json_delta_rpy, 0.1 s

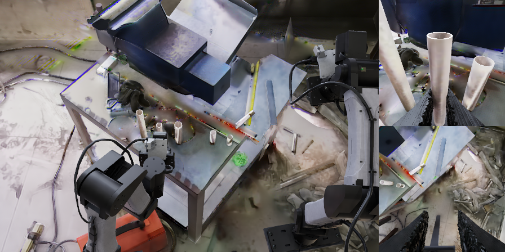R 272 -329 303, 46 0 -89, -2 -100 -1, 38. L 342 78 82, 96 -22 -17, -23 -97 -1, 17. Camera -249 88 1106, 51 -9 -85, -17 -98 0

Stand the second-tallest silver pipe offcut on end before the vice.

{"right": {"grip": 0.41}, "left": {"position": {"x": 2.3, "y": 0.3, "z": -4.6}, "rotation": {"roll": 0.4, "pitch": 0.5, "yaw": 0.1}, "grip": 0.00}}
